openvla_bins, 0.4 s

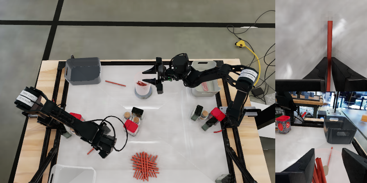R 35 -74 1017, -98 6 18, 1 -94 34, 33. L -198 262 1023, -2 41 91, 70 65 -28, 4. Camera 1049, -1 -42 -91

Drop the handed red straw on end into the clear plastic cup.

120 154 112 174 124 125 108 135 108 100 125 132 117 0
